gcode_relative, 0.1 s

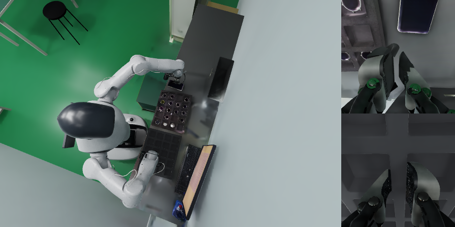R 305 -198 49, 0 0 -100, 22 98 0, 17. L 492 489 177, 0 0 -100, 22 97 0, 0. Camera 447 -107 1373, -1 23 -97, 100 3 0

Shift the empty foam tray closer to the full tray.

T1 G91 G1 X-0.5 Y-0.2 Z-1.1 A0.0 B0.0 C0.0 S0.0
